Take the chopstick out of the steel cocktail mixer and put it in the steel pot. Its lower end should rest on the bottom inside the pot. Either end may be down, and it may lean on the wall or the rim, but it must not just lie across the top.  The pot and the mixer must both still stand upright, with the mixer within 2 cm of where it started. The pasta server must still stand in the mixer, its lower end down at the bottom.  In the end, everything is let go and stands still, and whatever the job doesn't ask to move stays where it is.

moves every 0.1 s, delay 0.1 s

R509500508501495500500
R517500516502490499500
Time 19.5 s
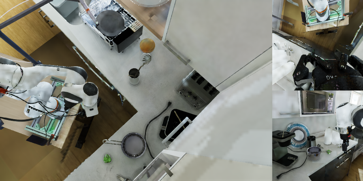C574 R420799301473595486540525588087e322730333

R528501526504484498494
R535500532505481498494
R534498530505483498500
R536497531505482499500
R539497531506481499500
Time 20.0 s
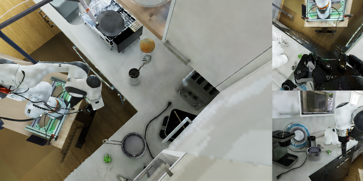C574 R428800311478596484522521595081e325730332

R536497528506483499500
R538497530506482498493
R539497532507481498493
R536496530506482499495
R537496532506482499500
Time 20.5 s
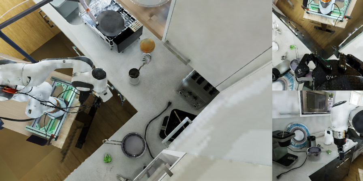C574 R439801321483597484500516599074e331729330

R539496533506480499500
R536497530506482499500
R538497532506482499493
R540497533507481498493
R537496531506483498495
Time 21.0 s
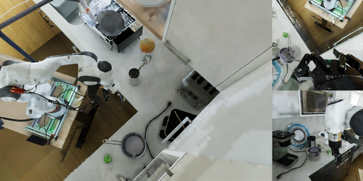C574 R450801332488598486478512597067e339729329

R538497532506482499500
R539497534506480499500
R536497531506482499500
R538498533506481499493
R539499534506480498493
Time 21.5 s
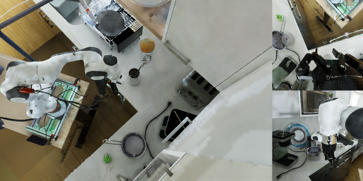C574 R461802342493599489457507590065e348730328

R536499530506483498495
R536501532506482498500
R537503534506480499500
R534503531505482499500
R532504530505483499493
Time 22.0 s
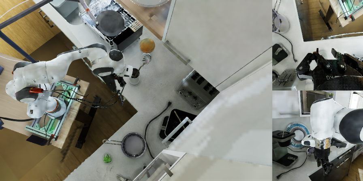C574 R471804354496600493438503578059e357732328

R530505526505485498493
R528504523504486498495
R524503520503488498500
R521501517503490498500
R518500514502491498500
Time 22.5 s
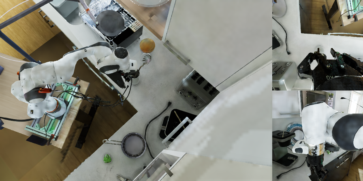C574 R478807362498600498427500568052e364735328

R516499511502493499500
R515499510501493499500
R515499509501494499500
R515500509501494498500
R514500509501494498500
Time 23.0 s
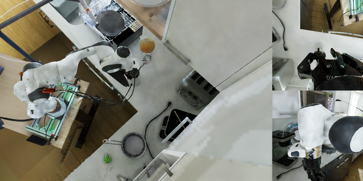C574 R481808365498600499422499563052e367736328

R512499507501495498500
R511497505500497498500
R510496503
R509495502
R508496502
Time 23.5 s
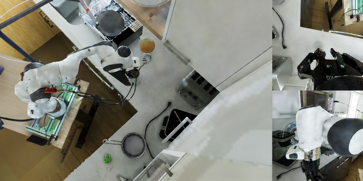C574 R482809366499600500421499561052e368737329

R508496502
R507497502
R505498501
R503499500
hold
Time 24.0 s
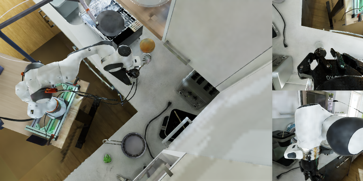C574 R484808367500600500420501560052e369737329

hold
hold
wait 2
R503507505500502501493
R507513510500503501493
R507513510500504501495
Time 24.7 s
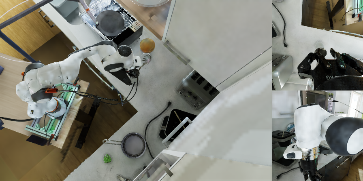C574 R484809367500600500420500560045e370738329

R507517508500504500492
R505517505500503500492
R504517503500503499494
R502515502500503499500
R500514501500503499493
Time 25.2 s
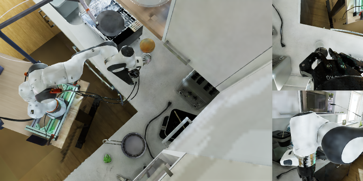C574 R487815369499600500420499560036e374739329

R497513501500503499493
R496513500500503499500
R496513499500503499500
R496513499499503500500
R496511499499504500500
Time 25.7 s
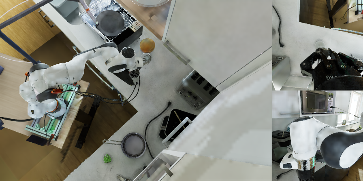C574 R487818370499600500420499560029e374740329

R496508498499504500500
R496506499500503499500
R496504499500503499500
R496504499500503499500
R495504499500503499500
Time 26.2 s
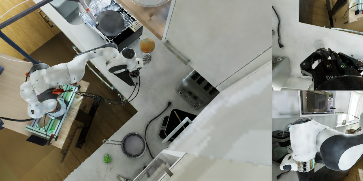C574 R487819370499600500421499561029e375740329

R495503498
R495501498
R496498498
R497497498
R498497498
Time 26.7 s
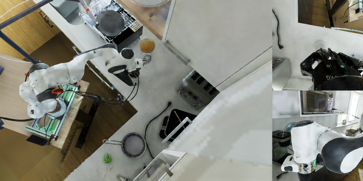C574 R486820370500600500422500562029e374740329

R499499499
hold
hold
R501501501
hold
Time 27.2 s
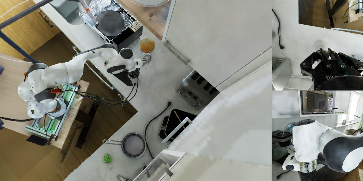C574 R486820369500600500422500563029e373739329

R501500502
R501500502
R501500502
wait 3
R502500501500499500470
R502500500500499500471
R502500500500499500474
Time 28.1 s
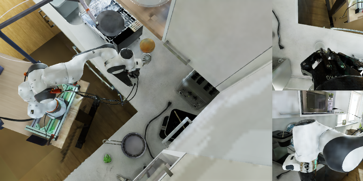C574 R486820369500600500422500563016e373739329

R502500500500499500484
R502499500500499500493
R502499500500500500494
R502489500500500500494
R502480500
R500461497
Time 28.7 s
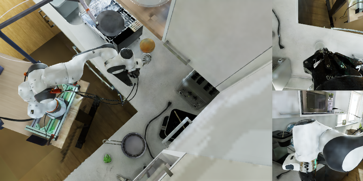C574 R487819369501600500422501563006e373739329

R496447495
R493433491
R490424488
R489420485
R489419484
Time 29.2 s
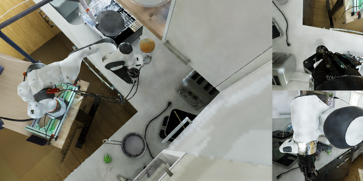C574 R486796366502600500422501563006e372738329

R490421482
R491424480
R493443471501501501495
R497461462502502500495
R498477455503503499495
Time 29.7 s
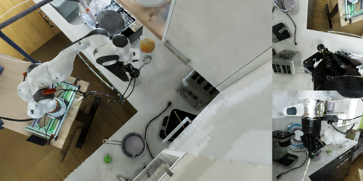C574 R483772359503600501422502563006e371738328

R496490452504503499495
R492496451504503498495
R489500451503504497495
R488502465501503498495
R485504465501503497495
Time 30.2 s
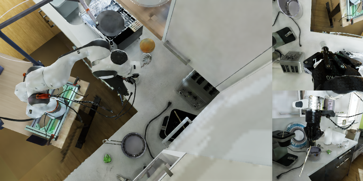C574 R484768340506600506425500566006e368736323

R485505463502503497495
R485506456502504496495
R486505463501504497495
R486506462502504497495
R486506463502503497495
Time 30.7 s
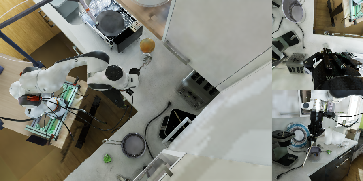C574 R483768326510599509427501568006e362734321

R486507457503503496495
R487506466502503497495
R486507464502504497495
R487508464502504496495
R487509459503504496495
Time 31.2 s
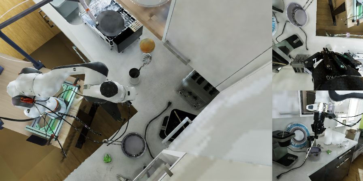C574 R482770312514598512429502571006e357732320

R487508467503503497495
R487509466503503497495
R488511465503503496495
R488513460503504496495
R488511469503503497495
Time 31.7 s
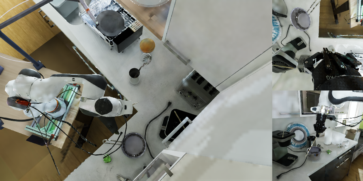C574 R481773297519597515432502573006e355732318

R488512468503503497495
R489514467503503496495
R489516462503504496495
R488513471503503497495
R488515470503503497495
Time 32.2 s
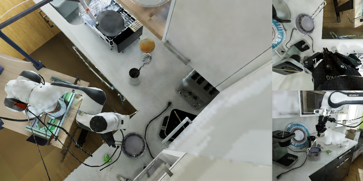C574 R479778282523596518434502575006e354732316

R490517469503503496495
R491520464504504495495
R491517472503503497495
R492519470503503497495
R494521469503503497495
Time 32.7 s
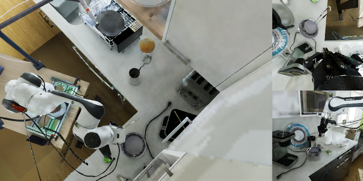C574 R477783270528594521437502578006e353732313

R495524465504504496495
R495521472503503497495
R494522470504503497495
R495522469504503496495
R495523464504503496495
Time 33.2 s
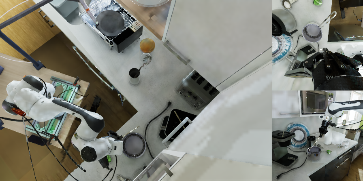C574 R476790258533592523440501580006e355733310

R495519471503503497495
R495520471503503497495
R496519473503503497495
R497518474503503497495
R496516476503502497495
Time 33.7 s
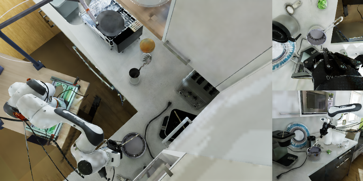C574 R475797246537589525443500582006e357734306

R497513480502502497495
R498510483502502498495
R499508487
R499506489
R500505490501501498495
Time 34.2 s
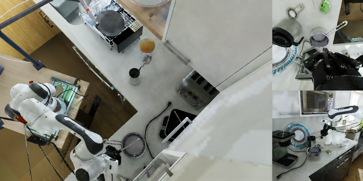C574 R474802239539588526444500583006e359736303

R501504490
R500504489
R500504489502501499495
R500502492
R501501494
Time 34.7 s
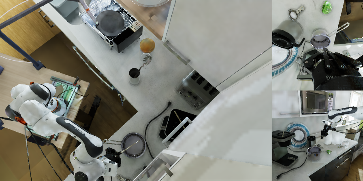C574 R474804236541587527445500583006e360736302

R501499497
R501498498
R500498499
hold
hold
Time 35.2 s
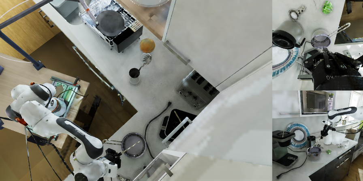C574 R474804236541587527445500584006e360736301

hold
hold
hold
hold
hold
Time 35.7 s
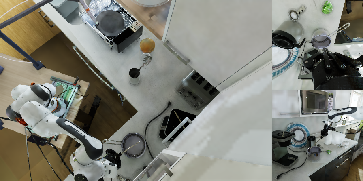C574 R474804235541587528445499584006e361737301

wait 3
R501514500
R502527499
R502541499
R502551499
R502547500
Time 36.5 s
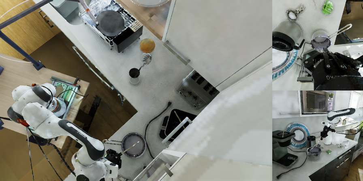C574 R474812235540587529444498583006e362738299

R501543502
R502536503
R501531504497501498495
R501527504497501499495
R500521504
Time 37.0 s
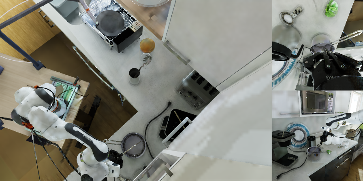C574 R475825234540587529444498583006e365740297

R500518504
R501515504
R501514504
R500514504
R500514504
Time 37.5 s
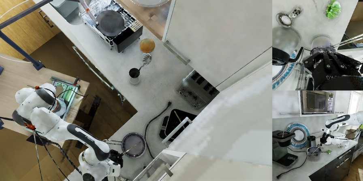C574 R475830234540587529445498583006e366741296

R500514504
R500513505
R500510505
R500507505
R500504504
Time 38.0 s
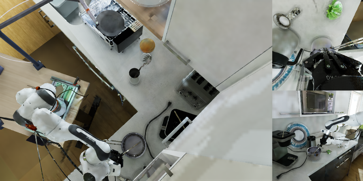C574 R475833234540587529445498583006e367741296

R500503504
R499503505
R498501504
R497500504
R497499503
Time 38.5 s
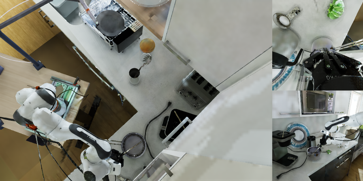C574 R476834235541587527445500584006e367741296

R498499502
R498499501
hold
hold
R501499498
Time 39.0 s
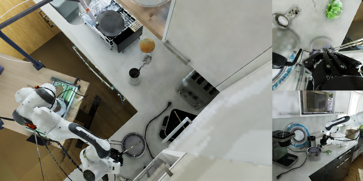C574 R475834236541587527445500584006e366740297

R501499498
R501499498
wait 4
R501499498500500500521
R501499498500500500521
R501499498500500500519
R500499499500500500509
R497486497500500500517
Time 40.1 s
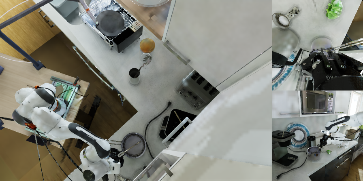C574 R475834235541587527445500584026e366740297

R494474496501500500516
R489453494501500500540
R485438494501500501533
R482434494501500502540
R482437495501501503535
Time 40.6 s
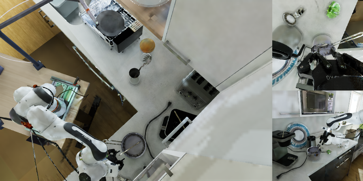C574 R474818232543586527444502583061e363738299

R487460498501501503526
R492482500502501503517
R495499501502501504508
R497506501502501504500
R497507501502501504500
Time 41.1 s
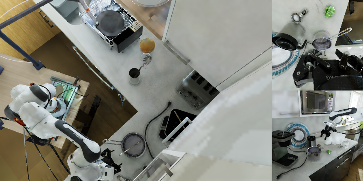C574 R471807232544586526445503583087e359736301

R497506501502501504500
R498505500501501503500
R500502499
hold
R501499499
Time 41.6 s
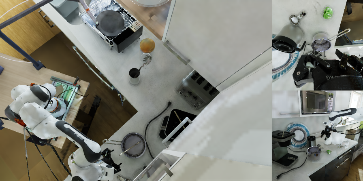C574 R470809232541587527445500584087e359736300

R501499500
hold
hold
hold
hold
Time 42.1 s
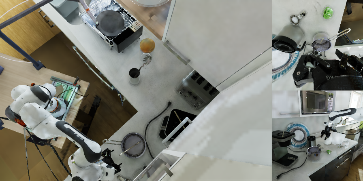C574 R470808232541587527445500584087e360737300

hold
hold
hold
hold
hold
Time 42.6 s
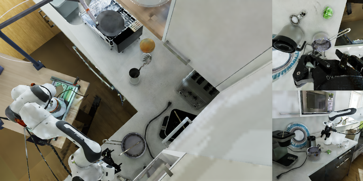C574 R470808232541587527445500584087e360737300

hold
hold
hold
hold
hold
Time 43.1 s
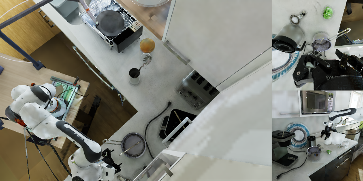C574 R470808232541587527445500584087e360737300

done
